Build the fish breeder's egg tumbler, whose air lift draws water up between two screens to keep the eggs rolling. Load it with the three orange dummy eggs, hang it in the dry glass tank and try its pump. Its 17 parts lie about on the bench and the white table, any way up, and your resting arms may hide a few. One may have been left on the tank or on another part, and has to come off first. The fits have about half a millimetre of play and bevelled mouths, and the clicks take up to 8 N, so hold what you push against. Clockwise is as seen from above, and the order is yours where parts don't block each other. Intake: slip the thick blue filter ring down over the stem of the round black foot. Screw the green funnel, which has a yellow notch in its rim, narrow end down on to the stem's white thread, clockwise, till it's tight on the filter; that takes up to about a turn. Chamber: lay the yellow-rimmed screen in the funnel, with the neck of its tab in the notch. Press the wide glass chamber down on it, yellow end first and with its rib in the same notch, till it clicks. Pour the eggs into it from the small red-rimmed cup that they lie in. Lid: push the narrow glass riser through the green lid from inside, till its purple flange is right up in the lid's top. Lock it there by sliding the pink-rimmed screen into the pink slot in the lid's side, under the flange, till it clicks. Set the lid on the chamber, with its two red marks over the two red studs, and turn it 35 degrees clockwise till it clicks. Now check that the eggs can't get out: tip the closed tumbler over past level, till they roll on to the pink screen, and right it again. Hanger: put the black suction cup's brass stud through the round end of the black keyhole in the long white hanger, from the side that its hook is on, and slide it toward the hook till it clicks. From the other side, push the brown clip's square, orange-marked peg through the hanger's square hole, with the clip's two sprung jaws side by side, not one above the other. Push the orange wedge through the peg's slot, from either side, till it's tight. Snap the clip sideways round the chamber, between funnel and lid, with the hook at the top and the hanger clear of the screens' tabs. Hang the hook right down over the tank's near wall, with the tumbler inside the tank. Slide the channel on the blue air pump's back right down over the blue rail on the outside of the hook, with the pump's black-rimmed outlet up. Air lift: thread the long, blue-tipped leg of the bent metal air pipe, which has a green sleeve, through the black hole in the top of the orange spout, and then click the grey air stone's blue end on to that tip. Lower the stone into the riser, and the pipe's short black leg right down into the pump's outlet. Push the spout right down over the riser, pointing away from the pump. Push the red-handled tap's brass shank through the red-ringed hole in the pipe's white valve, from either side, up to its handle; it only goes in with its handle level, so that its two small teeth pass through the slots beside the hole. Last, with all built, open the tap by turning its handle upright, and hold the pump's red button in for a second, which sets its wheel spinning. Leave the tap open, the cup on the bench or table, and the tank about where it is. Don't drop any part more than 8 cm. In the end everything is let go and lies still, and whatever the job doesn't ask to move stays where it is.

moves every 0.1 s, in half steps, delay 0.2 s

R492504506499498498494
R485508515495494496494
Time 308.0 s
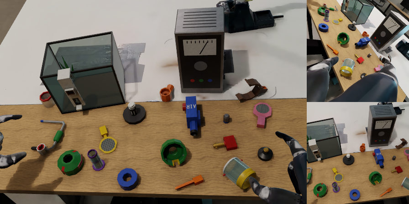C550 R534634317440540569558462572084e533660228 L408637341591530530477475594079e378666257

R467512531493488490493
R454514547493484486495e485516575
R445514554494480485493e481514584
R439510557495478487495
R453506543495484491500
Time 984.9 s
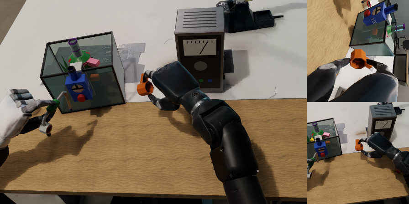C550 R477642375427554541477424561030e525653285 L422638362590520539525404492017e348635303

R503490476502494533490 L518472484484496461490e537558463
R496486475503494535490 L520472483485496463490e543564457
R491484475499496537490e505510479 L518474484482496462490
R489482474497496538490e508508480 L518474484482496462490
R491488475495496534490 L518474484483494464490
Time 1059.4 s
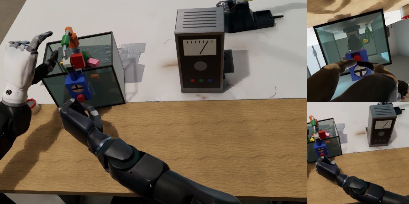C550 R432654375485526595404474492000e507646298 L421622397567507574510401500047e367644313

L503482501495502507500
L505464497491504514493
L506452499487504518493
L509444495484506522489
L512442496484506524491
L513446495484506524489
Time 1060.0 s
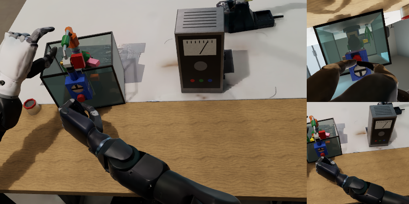C550 R431654375485526595404474492000e507646298 L423616396567526570524404512041e360638313

L513454495484508524492
L513462495484508524489
L516466496483508527491
L518474495483508527488
L518478495484508524491
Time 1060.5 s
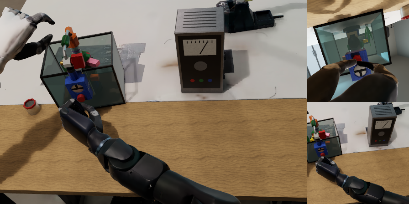C550 R431654375485526595404474492000e507646298 L425609395561553559546416528021e353625318

L518486495484508524493
L519492497482508525500
L519500497482508525494
L519504497484508524500
L512500501490504515500
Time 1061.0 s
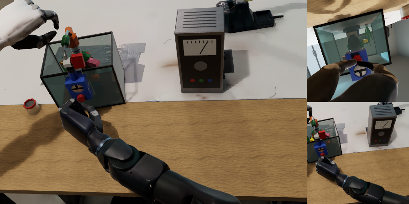C550 R431654375485526595404474492000e507646298 L429609393549576543566435538000e352614324

L508500503494502510500
L507508501493502508500
L509510500493504508500
L509508500493504508500
L509504500494502505500
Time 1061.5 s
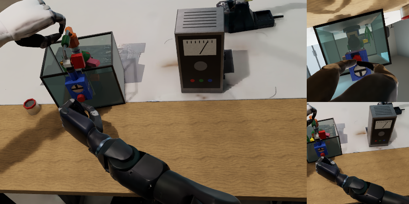C550 R431654375485526595404474492000e507646298 L430612393540584536574447541000e353608327

L509506500496502505500
L511510499496502505500e502482508
L509508500495502503500e501480506
L504498500
L500490504
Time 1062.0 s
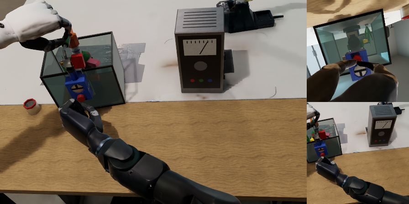C550 R431654375485526595404474492000e507646298 L432616392536588530578454542000e354606329

L502492504
L503494501
L503494501
L503494501
hold
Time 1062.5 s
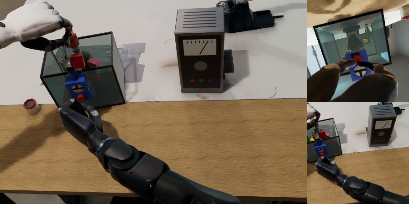C550 R431654375485526595404474492000e507646298 L432615393536588531578453542000e354605329

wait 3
L500504500
L500508500
L498514501
L498518501
L497518499
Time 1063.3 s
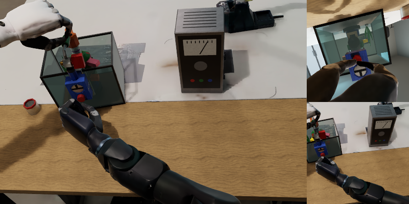C550 R431654375485526595404474492000e507646298 L432614393537587531577452541000e354605329

L497520499
L500522500
L500520500e497496499
L501518497e497494499
L499514498
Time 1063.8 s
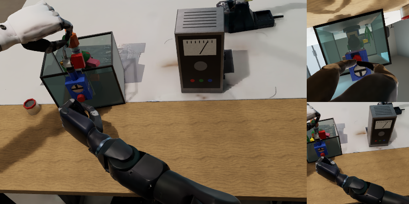C550 R431654375485526595404474492000e507646298 L432618393537587531577452542000e354606329

L497512499
L497510499
L497510499
L497508499
L497510499
L499508498
L499506498
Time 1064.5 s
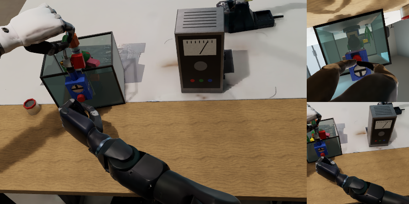C550 R431654375485526595404474492000e507646298 L432618393538587532577452541000e354605329

L499506498
L499506498
L499506498
L499506498
L499506498
L499504498
L498504501
L498504501
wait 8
L500504500
L500506500
L500508500
L499510498
L497508499
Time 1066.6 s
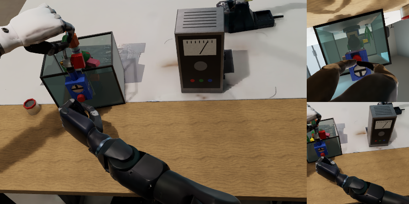C550 R431654375485526595404474492000e507646298 L432618393538587532577451541000e354605329

L499508498
L499508498
L497508499
L497508499
L497508499
L499510498
L499508498
L499508498
L499508498
L499508498
L499508498
L499508498
L499502498
L499494498
L489482497499502503514
L481470494501502502507
L459470487504502503512
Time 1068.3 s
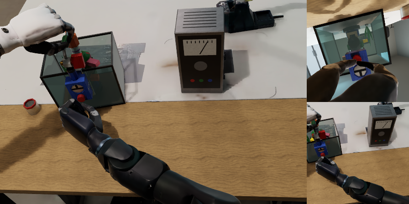C550 R431654375485526595404474492000e507646298 L431618393537587532578452541002e352605327

L441468482507504501512
L456468489507502496507
L454470490507500496518e462466470
L450472483506502495518e459462465
L440474484505500497509
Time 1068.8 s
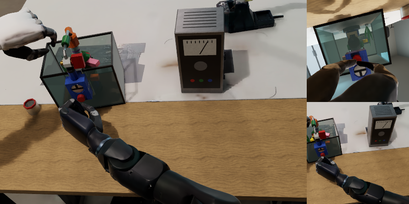C550 R431654375485526595404474492000e507646298 L420618390534589530580456540020e345600322

L451474488504498495511
L463474490503498494510
L473474492505498493506
L481472494506498495500
L486474494506500495500e485474485
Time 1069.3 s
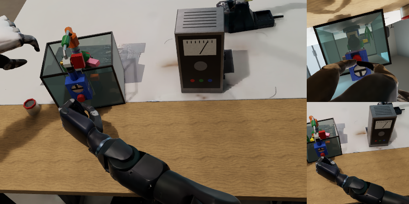C550 R431654375485526595404474492000e507646298 L407619386533590530580457542033e338595315

L493472495505502493500e490472489
L492472497504500495500
L496462502508500494500
L496464500508500494500
L496468497507500492500
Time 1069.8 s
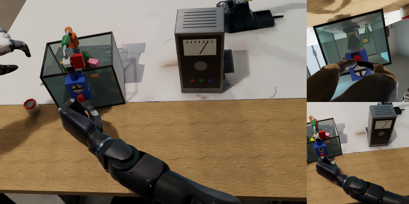C550 R431654375485526595404474492000e507646298 L402620384532590529579458544033e335592311

L502470499505502493500
L507472501506502495500
L511470503506502495500
L511470503506502495500
L511470503508502494500
